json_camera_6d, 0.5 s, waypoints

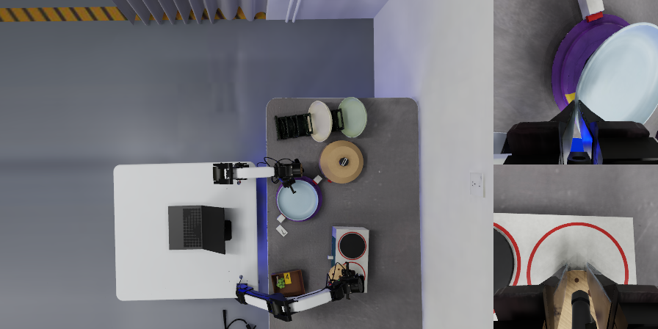R 499 532 1887, 51 0 86, 0 100 0, 22. L 202 85 1913, 26 32 91, 39 83 -40, 3. Camera 2005, -1 0 -100
{"right": {"position": [0.499, 0.532, 1.887], "rotation": [0.860, -0.003, -0.510, 0.004, 1.000, 0.001], "gripper": 0.022}, "left": {"position": [0.202, 0.085, 1.913], "rotation": [0.883, -0.459, -0.096, 0.388, 0.830, -0.402], "gripper": 0.003}}

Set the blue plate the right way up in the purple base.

{"right": {"position": [0.495, 0.533, 1.892], "rotation": [0.873, -0.012, -0.487, 0.012, 1.000, -0.003], "gripper": 0.023}, "left": {"position": [0.205, 0.093, 1.924], "rotation": [0.828, -0.560, -0.023, 0.481, 0.731, -0.484], "gripper": 0.000}}
